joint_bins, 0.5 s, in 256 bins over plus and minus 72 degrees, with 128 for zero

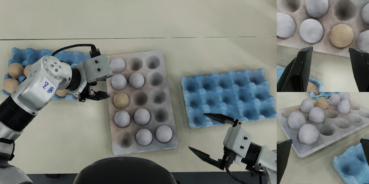R joints 14 -42 -18 -21 32 2 65, 199 -149 96, 45 85 -28, 89 -45 9, 82. L joints -73 62 -47 -6 -35 54 -57, 311 85 94, 15 -57 -81, -96 -27 1, 42. Camera 65 -3 725, 35 0 -94, 1 -100 0

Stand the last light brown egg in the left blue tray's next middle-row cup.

128 128 128 128 128 128 128 255 109 108 110 129 137 144 124 128
